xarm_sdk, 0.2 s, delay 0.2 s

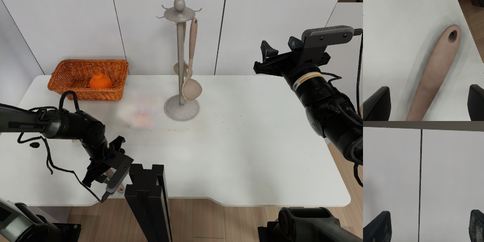R 348 -272 393, 99 14 1, 14 -99 3, 62. L 188 174 63, 1 -2 -100, -89 46 -2, 61. Camera -138 -34 711, 63 -1 -78, -1 -100 0
right.set_servo_cartesian([348.2, -271.8, 393.0, 76.3, -88.0, 111.7])
right.set_gripper_position(524)
left.set_servo_cartesian([188.0, 174.4, 62.6, -179.1, -0.7, -117.7])
left.set_gripper_position(519)

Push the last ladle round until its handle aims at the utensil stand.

right.set_servo_cartesian([345.3, -272.6, 386.7, 97.5, -88.1, 90.3])
right.set_gripper_position(526)
left.set_servo_cartesian([183.9, 171.4, 51.2, -181.2, -0.9, -120.3])
left.set_gripper_position(509)
